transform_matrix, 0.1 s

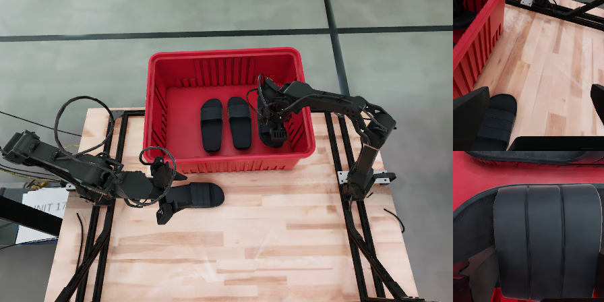R 249 -176 100, 16 12 -98, 99 0 16, 59. L -63 117 278, 11 -81 -58, -96 -24 16, 80. Camera -299 1 1033, 43 0 -90, -2 -100 -1
right matrix: -0.016 0.988 0.155 0.249 0.992 -0.003 0.124 -0.176 0.123 0.156 -0.980 0.100; gripper: 0.059
left matrix: 0.271 -0.957 0.106 -0.063 -0.534 -0.241 -0.810 0.117 0.801 0.163 -0.577 0.278; gripper: 0.080

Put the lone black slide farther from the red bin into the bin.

right matrix: -0.019 0.989 0.150 0.249 0.993 0.001 0.121 -0.177 0.119 0.151 -0.981 0.095; gripper: 0.020
left matrix: 0.271 -0.957 0.107 -0.063 -0.535 -0.241 -0.810 0.117 0.801 0.162 -0.577 0.278
